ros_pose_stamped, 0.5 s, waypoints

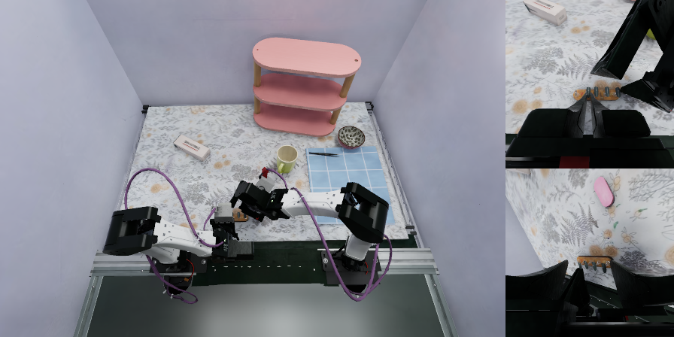R 187 86 55, 49 40 -77, -23 -80 -56, 88. L 149 137 52, 93 1 -36, 2 -100 1, 7. Camera -177 29 949, 51 1 -86, 0 -100 -1
right_pose: {position: {x: 0.1870, y: 0.0859, z: 0.0554}, orientation: {x: -0.923, y: 0.186, z: -0.213, w: 0.260}}
right_gripper: {position: 0.0876}
left_pose: {position: {x: 0.1492, y: 0.1367, z: 0.0519}, orientation: {x: -0.824, y: -0.009, z: -0.566, w: 0.002}}
left_gripper: {position: 0.0065}

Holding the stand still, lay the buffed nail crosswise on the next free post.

right_pose: {position: {x: 0.1844, y: 0.0873, z: 0.0543}, orientation: {x: -0.925, y: 0.184, z: -0.209, w: 0.260}}
right_gripper: {position: 0.0882}
left_pose: {position: {x: 0.1502, y: 0.1408, z: 0.0525}, orientation: {x: -0.821, y: -0.003, z: -0.571, w: 0.011}}
left_gripper: {position: 0.0016}
